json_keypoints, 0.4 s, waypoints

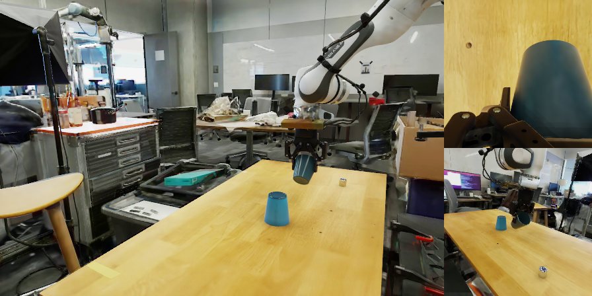R 498 -152 114, -4 14 -99, 100 -2 -4, 72. Camera 246 815 406, 51 -84 -21, -86 -51 -2
{"arm": {"points": [502.4, -168.6, 233.2, 451.8, -151.4, 116.2, 544.1, -152.8, 112.6]}}

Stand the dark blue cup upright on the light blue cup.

{"arm": {"points": [508.6, 3.9, 268.9, 489.3, -38.4, 155.2, 540.5, -28.0, 154.6]}}
